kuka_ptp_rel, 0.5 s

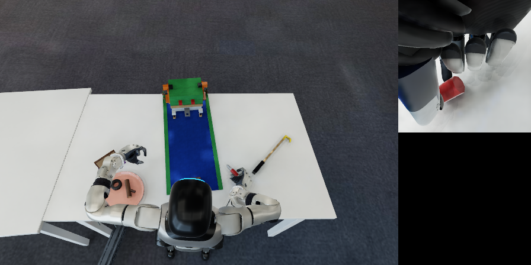R joints -28 -64 84 -8 62 11 -70, 284 -200 16, 54 48 -70, -66 75 1, 28, tips -12 -78 125, -13 -118 124, -1 -83 78, 13 -85 73, 29 -88 66. L joints -10 80 -23 9 -11 -15 -27, 286 223 120, -11 -70 -70, 99 -15 0, 27, tips 20 70 134, 19 110 132, 19 80 82, 32 83 74, 44 86 63. Camera -161 -29 1119, 51 1 -86, 5 -100 2

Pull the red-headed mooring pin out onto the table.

R: PTP_REL {A1 -3.86, A2 -13.98, A3 -2.16, A4 -20.07, A5 6.39, A6 6.16, A7 -4.54}
R: GRIP(32.0)
L: GRIP(31.6)
